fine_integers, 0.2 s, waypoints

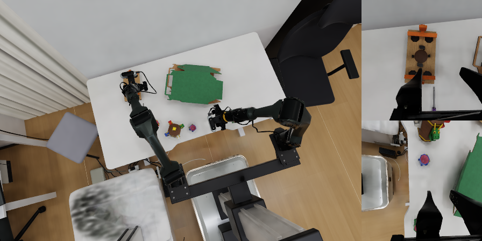R 226 3 130, 23 34 -91, 97 2 26, 46. L 551 376 104, 43 -8 -90, -11 -99 4, 86. Camera 42 257 1255, 20 -6 -98, -29 -96 0
22584,330,13042,-20534,-22006,-6415,4601,55072,37561,10386,30013,-1486,6870,8644

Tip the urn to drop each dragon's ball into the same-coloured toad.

22515,3893,13490,-21555,-21176,-6257,4566,57060,40335,8599,30066,-1499,7754,8572
